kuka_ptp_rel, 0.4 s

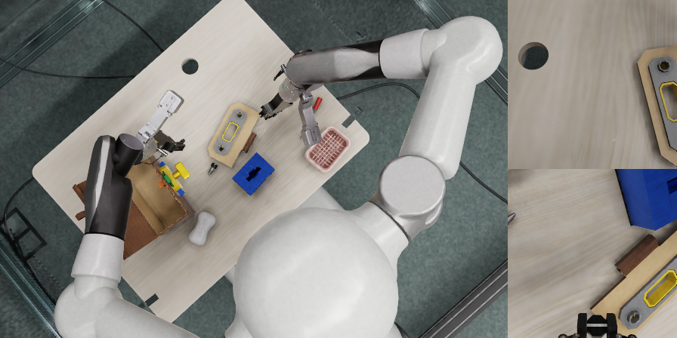R joints 70 63 -112 -97 -34 -27 26, 326 -214 74, 4 39 -92, 28 88 39, 18. L joints -65 24 91 -68 -34 38 -40, 463 28 104, 6 -40 -92, -98 -19 1, 69. Camera 182 -22 1421, 5 -4 -100, -67 -74 0

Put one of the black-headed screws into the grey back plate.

R: PTP_REL {A1 -1.98, A2 -3.10, A3 2.73, A4 8.26, A5 17.06, A6 -3.28, A7 2.78}
R: GRIP(0.0)
L: GRIP(69.2)
